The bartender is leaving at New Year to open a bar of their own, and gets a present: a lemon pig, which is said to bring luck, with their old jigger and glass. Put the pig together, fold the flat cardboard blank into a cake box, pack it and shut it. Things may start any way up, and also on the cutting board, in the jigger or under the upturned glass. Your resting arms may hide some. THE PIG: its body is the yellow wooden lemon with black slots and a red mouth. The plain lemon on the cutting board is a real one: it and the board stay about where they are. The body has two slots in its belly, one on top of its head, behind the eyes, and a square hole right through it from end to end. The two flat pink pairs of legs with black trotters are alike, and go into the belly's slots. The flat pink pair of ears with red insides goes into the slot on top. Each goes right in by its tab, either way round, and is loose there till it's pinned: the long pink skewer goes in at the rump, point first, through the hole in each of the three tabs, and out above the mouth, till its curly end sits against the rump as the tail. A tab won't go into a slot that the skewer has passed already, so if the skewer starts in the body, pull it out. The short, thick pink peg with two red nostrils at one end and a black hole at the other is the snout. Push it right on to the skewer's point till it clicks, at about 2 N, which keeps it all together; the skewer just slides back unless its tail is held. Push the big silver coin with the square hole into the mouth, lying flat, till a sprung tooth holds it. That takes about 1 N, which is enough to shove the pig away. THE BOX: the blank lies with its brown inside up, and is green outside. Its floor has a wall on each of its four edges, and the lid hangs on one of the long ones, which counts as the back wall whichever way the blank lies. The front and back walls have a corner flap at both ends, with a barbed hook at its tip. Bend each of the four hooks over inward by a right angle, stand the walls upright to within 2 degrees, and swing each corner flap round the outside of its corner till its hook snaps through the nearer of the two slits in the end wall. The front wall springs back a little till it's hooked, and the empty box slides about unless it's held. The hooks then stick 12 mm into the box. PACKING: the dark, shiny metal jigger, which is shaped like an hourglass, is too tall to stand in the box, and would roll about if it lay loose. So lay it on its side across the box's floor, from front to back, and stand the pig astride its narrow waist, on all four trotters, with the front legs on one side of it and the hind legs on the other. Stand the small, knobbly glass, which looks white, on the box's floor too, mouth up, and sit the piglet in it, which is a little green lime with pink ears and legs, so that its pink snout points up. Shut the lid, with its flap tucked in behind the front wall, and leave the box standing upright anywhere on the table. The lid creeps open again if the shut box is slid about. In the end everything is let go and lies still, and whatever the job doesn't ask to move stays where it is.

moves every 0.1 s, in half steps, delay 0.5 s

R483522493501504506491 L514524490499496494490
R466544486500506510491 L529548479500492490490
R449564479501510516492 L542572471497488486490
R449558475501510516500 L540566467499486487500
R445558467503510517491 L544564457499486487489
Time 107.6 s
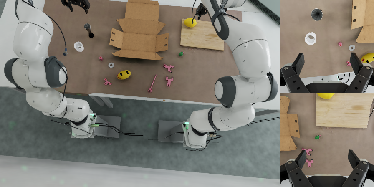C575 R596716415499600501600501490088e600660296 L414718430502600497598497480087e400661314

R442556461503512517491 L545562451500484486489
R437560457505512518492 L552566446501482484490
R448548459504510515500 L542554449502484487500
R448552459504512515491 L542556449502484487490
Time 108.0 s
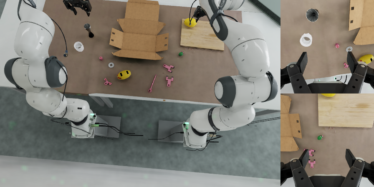C575 R592722415496600500599504488079e600660295 L417725430507600495598493482077e400661314

R445554460505512518491 L545558448502484487490
R441560459504514519492 L550566447501482484490
R450550463504512515500 L543554452501486488500
R448550462504512515491 L543556452499484487489
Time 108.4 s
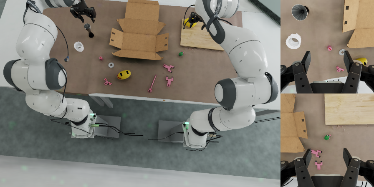C575 R585732413489599501598511484070e599660293 L423735426514599494598486488066e400661311

R445552463505512518491 L545558451500484486490
R439558461504514519492 L551564450501482484490
R450546463504512515500 L540552455502484487500
R450548463504512515491 L542554453501484488489
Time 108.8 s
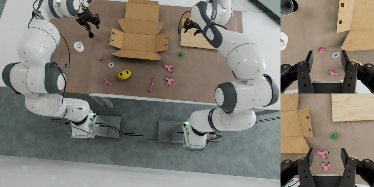C575 R578741410481598502596519480061e599659290 L429745422521598495598479494056e400660308

R447548464506512516491 L543554452500484486489
R442554461505514518492 L548562451500482486490
R452544465504512515500 L540550455501486488500
R453548463504510515491 L540552455501486488490
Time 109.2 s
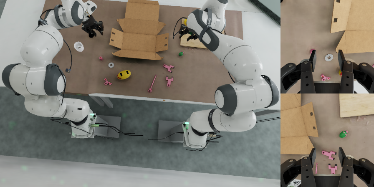C575 R570751407474596503593526476052e598659288 L436756418528596495596472500046e400660306

R450548466506510516491 L544554457500486486490
R446556466506510519492 L547562457501484484490
R455546470504508515500 L539554461502488487500
R455552470504508515491 L524536473503494492500
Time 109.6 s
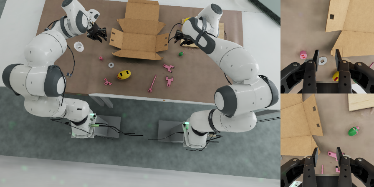C575 R563760404467594505590533471043e598659288 L441766413535594496594466507035e401660305

R452554475504508515491 L513516485
R448560477506508516492 L508502496
R455558481505508513500 L508496498
R470540487504504508500 L507496497
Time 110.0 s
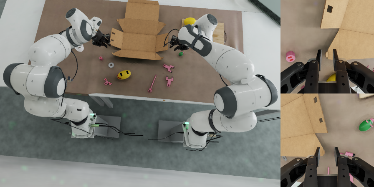C575 R556768400460591507585540466034e597659288 L448775408541591499590459515025e401660305

R485522494 L507496497
R493506500 L503498495
R494498501 L502498494
R494498501 L499498494
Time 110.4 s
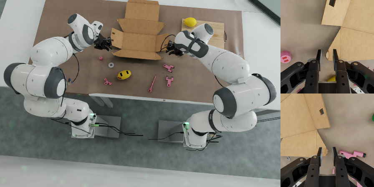C575 R549776396453588510580547462025e596659288 L449778406543590499589458517025e402660305

R494498501 L498498496
R496498499 L503502492
L506510487
R492506494 L510516485
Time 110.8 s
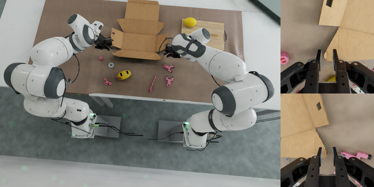C575 R547780394452587511579548461025e595659290 L450778406544590500589457516025e402660305

R487512491 L512520482
R488512492 L509514487
R488514492 L510514490
R490516493 L510512492
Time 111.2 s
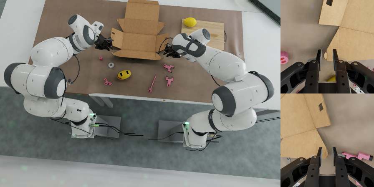C575 R546780395451586512578549462025e595659290 L450779406544590500589457516025e402660305

R491516496 L511512491
R488518497 L509510494
R488518497 L507506497
R488518497 L504504501
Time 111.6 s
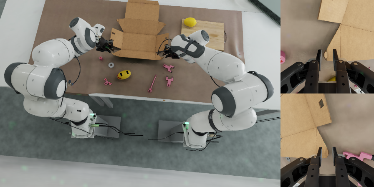C575 R544781394451586513578550462025e595659290 L452781403544590500589457516025e402660305

R489516498
R493512500
R496508502
R498504503
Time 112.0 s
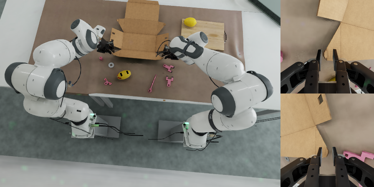C575 R543782392451586513578550462025e594659291 L453783402544590501589457516025e402660305

R498504503
R498502503
R499502504
R498500506
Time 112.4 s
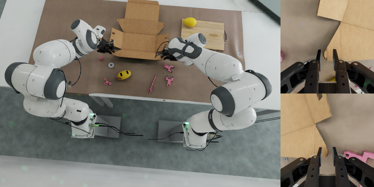C575 R542784392451586513578550462025e594660291 L453783402544590501589457516025e402660305

R498500506
R497498505
R497498505
R497498505
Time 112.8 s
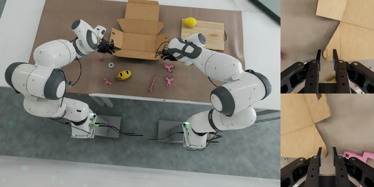C575 R542784392451586512578549462025e594660292 L453783402544590501589457516025e402660305

R498498503
hold
hold
hold
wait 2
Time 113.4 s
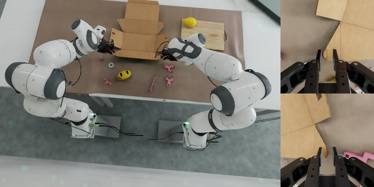C575 R542785392451586512578550462025e594660292 L453783402544590501589457516025e403660305

hold
R500500500500500500476 L501498503500500500476
R500500500500500500476 L502498501500500500476
R500500500500500500478 L500500500498500499477
R500500500500500500494 L500500500498500499493
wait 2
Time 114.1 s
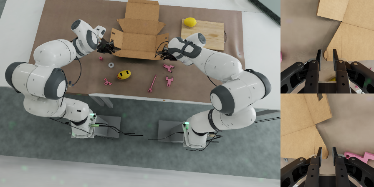C575 R541785392451586512578550462025e594660292 L453783402544590501589457516024e403660305

hold
hold
hold
hold
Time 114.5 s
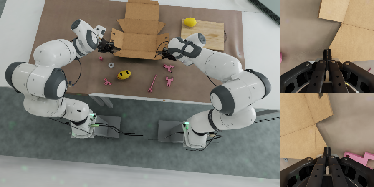C575 R541785392451586512578550462003e594660292 L453783402544590501589457516004e403660305

hold
R497496501499492487497 L501498498503508514497
R497494501498484474497 L503496499504516527497
R494494501496480463497 L503496499505524539497
R494494501495478458497 L502496501506524545497
R494496501493476457497 L502498501504524547497
R494498501493476457497 L503498499504524547497
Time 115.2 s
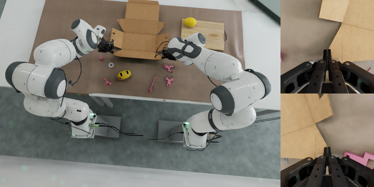C575 R541785392451587512578549463003e594660292 L453783402544590500589457516004e403660306

R494500501492476456497 L504500501504524547497
R495500504492476456497 L503500502504524547497
R495500504493476454497 L505500503507526546497
R497500505493476454497 L507500505507526546497
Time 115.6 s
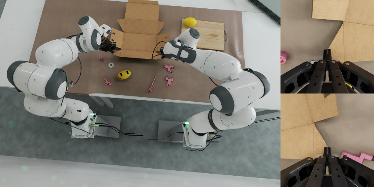C575 R541784392466594508589534471003e593660293 L454783402528596498596472505003e404660306

R498502506494476455497 L507500505507526546497
R500502507496478453497 L508498506507526546497
R504502508496486466497 L508498506506518533497
R507502507499492477497 L508498506507510522497
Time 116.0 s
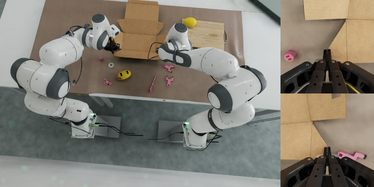C575 R540783392487599502598513483003e591661296 L454783401505600498599495491003e406660308

R509502508499498487497 L508496506508504510497
R510504507501500491497 L508494506507502507497
R508504506501500491497 L507494505508500506497
R509504504501502491497 L507494505508500506497
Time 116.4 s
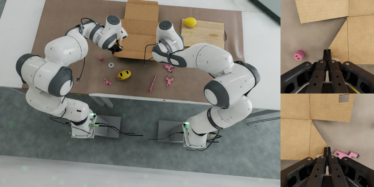C575 R539783392508600498600492496003e589663301 L454783401483599500596517478003e408661312

R509504504500502493497 L508494503507500505497
R508502503 L506496502
R506502502 L503496502
R503500502
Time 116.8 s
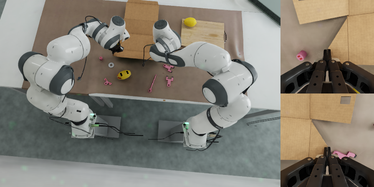C575 R538783392512599498599488499003e587664303 L454783402478598500595521475003e409662313

hold
hold
hold
hold
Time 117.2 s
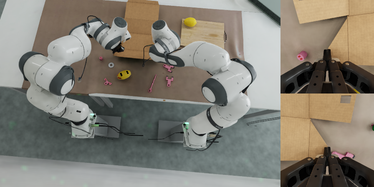C575 R539784392516599498599484499003e587664304 L455783402476597503594524476003e410662313

hold
hold
hold
hold
hold
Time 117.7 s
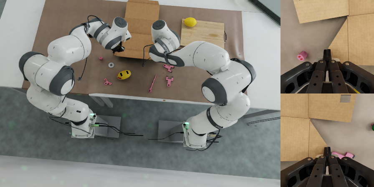C575 R539784392516599498599484499003e587664304 L455782402476597504594524476003e410662313

hold
R500498500502500501519 L498502499498500499519
R500498500502500501519 L498502499498500499519
R501498498502500501519 L498502499498500499519
R499498497502498501506 L499502497498500499507
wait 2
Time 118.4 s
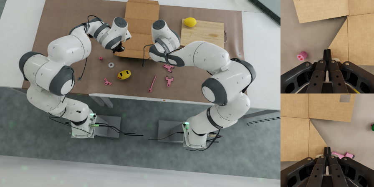C575 R540784393516599498599484498003e587664304 L455782402476597504594524476003e410662313

hold
R502500497
R503500495
R503500495
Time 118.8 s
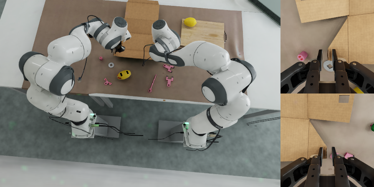C575 R540784393516599498599484498022e587664305 L455782402476597504594524476022e410662313

R505500496
R501472513 L510474514
R496444531 L519448530
R492418548 L530422545
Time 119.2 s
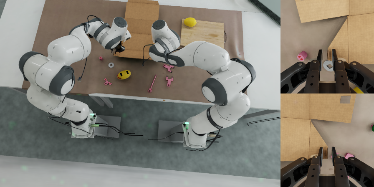C575 R539784393515599498599485498022e587664304 L455782402476597504594524477022e410662313

R489402558 L538408555
R498432574504498508500 L531436567505502489500
R507468585511498520500 L522472578509502480500
R515498581511496522500 L507502575510502475500
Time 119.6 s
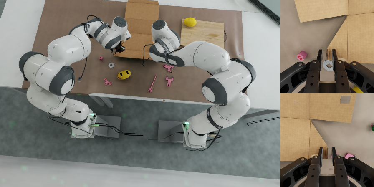C575 R539783394515599499599485498022e587664304 L455782402477597503594523476022e410662313

R519516586514496529500 L497516583512502472500
R518526587517496531500 L494520588514502469500
R514528579516496530500 L492516579515502471500
R515530581517496531500 L490516578516502470500
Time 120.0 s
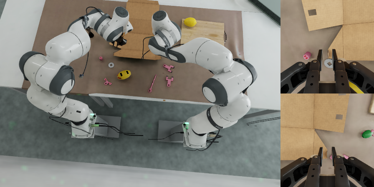C575 R538771402513599503599487498022e588664304 L459770410479598505595521476022e410662314

R515528585519496532500 L491514576516502470500
R512526581519496530500 L493512570515502471500
R516528586519496530500 L491514574515502471500
R514528589520496531500 L490514578516502470500
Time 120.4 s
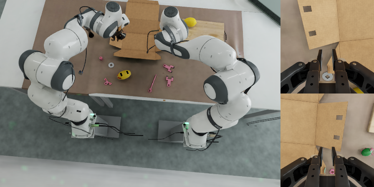C575 R542771415500599514600500500022e590664306 L460771421494599510597509476022e409663317

R510526584519496530500 L491512574516502472500
R511528587519494530500 L490514578518502471500
R510528592520494531500 L492512582519500469500
R506524591519494530500 L495508579516502472500
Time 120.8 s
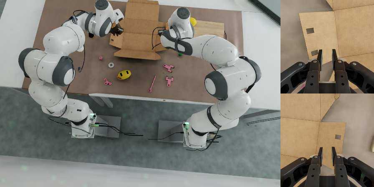C575 R545773427485596525599515503022e592666309 L460773432510598516597495475022e408664322

R506524601519496532500 L497508585518502471500
R503522609521496536500 L500506592517502468500
R500520607521496534500 L502504589516502470500
R497518583514496526500 L500506597517500468500
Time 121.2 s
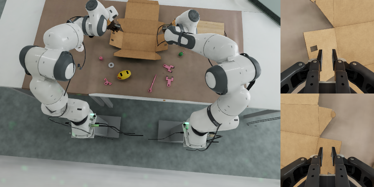C575 R549776438471589535596528508022e595668315 L458776442525594523594481473022e407666327

R489514558506498519500 L498504598517500468500
R481508538503500514500 L499502594516500470500
R478502526502500511500 L498498571512500479500
R479500520502500508500 L501494549509498487500
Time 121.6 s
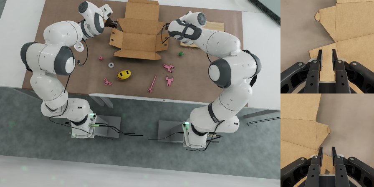C575 R552778449459580543591539514022e601673322 L457778452540587529590469470022e405669333

R483502518502500508500 L503488531507498493500
R489504517 L505484521505498496500
R493508514 L503482517504498498500
R496506509 L500484514
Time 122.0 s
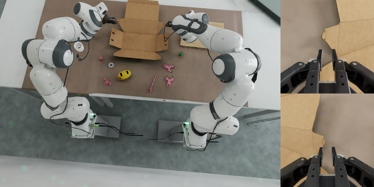C575 R554780455454576546588544516022e606678328 L456780462552579533584458467022e401674342

R493510510 L497488512
R489514509 L494494508
R485518511 L502506508
R482520512 L509516508
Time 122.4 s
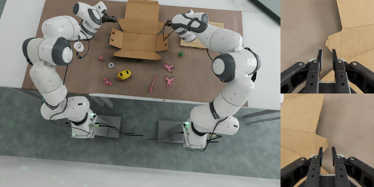C575 R552779457452574547587546517022e606678329 L457781466555576534583456466022e399677345

R486516510 L512518508
R489516509 L513520509
R492514509 L515520510
R494512508500498493500 L515518510
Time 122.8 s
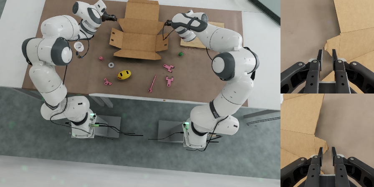C575 R551781459450573547586548517022e607681332 L457779467555575536583455466022e398677345

R497510505500498493500 L516518508
R499506504500498493500 L518520510
R502502501500500493500 L518520510
R504500501500500493500 L514518507
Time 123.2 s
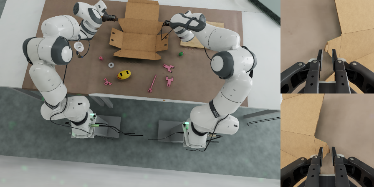C575 R548784460449573547586549516022e607683334 L458781468556575536583455467022e398678347

R504500498500500493500 L511512505
R504500498500500493500 L508508503
R502500497 L506506502
R502498497 L506506502
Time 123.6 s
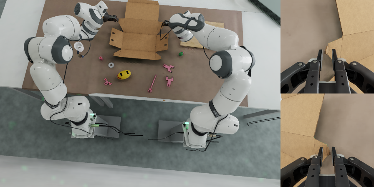C575 R547785461449573547585549517022e606684335 L459783469556575536582454467022e398679348

R503496495 L506506502
R503494495 L504506501
R503494495 L502506501
R503494495 L497504501
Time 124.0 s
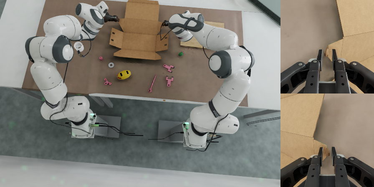C575 R548785461450573547586547518022e605685336 L460784470556574536582454467022e398680350

R502496494 L496502502
R503500492
R501502491
R501504491
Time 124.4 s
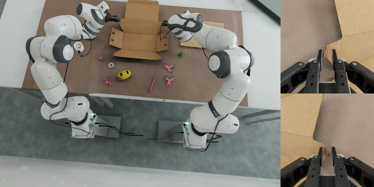C575 R547786462451574547587547517022e605685336 L461784470556575536582455466022e399681350

R501504491
R501502491
R502502494
R501500496
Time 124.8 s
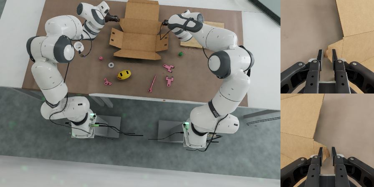C575 R548785462452574547587546517022e605684335 L461785470555575536583456466022e399681350

hold
hold
hold
hold
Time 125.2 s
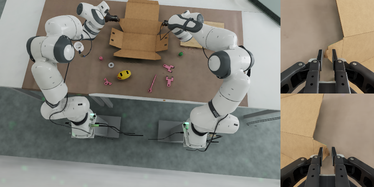C575 R548785461452574547587546517022e605684335 L461785470555575536583456466022e399681350

R499498502 L499498497502500501500
R498498503501498503500 L499498497
R498498503501498503479 L498498499503498499479
R499498504502498501479 L498498499503498499479
R498496503502498501481 L498498499503498499480
R497496505
R497496505
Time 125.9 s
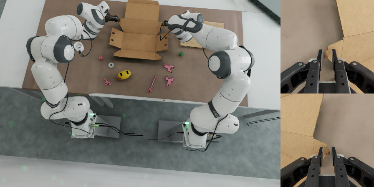C575 R548785461452574547587546517022e605684335 L461785470555575536583456466022e399681350

R497496505
R497498505
R497498505
R495500504 L499498497
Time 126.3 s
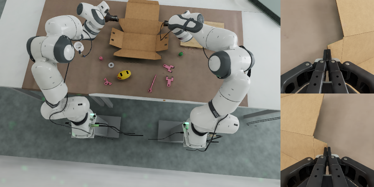C575 R548785461452574546587546516004e605684335 L461785470555575536583456467003e399681350

R496502502 L499498497
R496502502 L499498497
R496500502499508487497 L499494497501494513497
R496496502498514474497 L502492497501486527497
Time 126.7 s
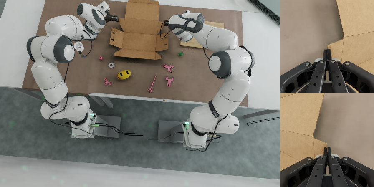C575 R548785461452574547587546517004e605684335 L461785470554575537584456467003e399681350

R496496502496522463497 L502492497502478540497
R494490498496528456497 L502488494503474546497
R493486495498528453497 L501484491504474547497
R493484495498528453497 L501484491504474547497
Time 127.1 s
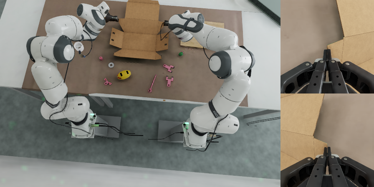C575 R548785461452574547587546517004e604684335 L461785470554575538583456467003e400681350

R495486497499526456497 L501484491504474547497
R496486502499526456497 L502486494507472546497
R495488507500526454497 L502486497507472546497
R495492514502526455497 L501488503507472546497
